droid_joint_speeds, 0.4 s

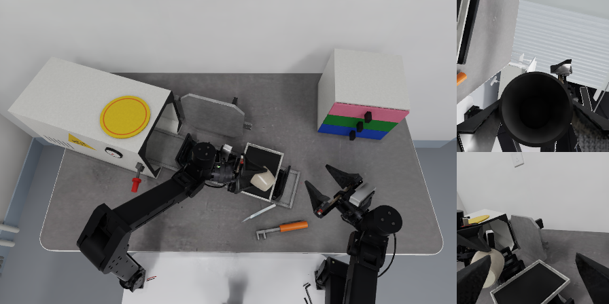R joints -22 33 25 9 -60 14, 251 -240 281, 79 62 -3, 59 -77 -24, 87. L joints -37 97 60 22 53 -88, 271 -87 222, -4 -99 -16, 21 -17 96, 64. Camera -3 3 982, 42 0 -91, 0 -100 0

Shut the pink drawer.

[0.04, -0.03, 0.01, -0.05, 0.04, -0.01, 0.00, -0.11, 0.34, 0.16, 0.79, -0.09, -0.89, 0.35]
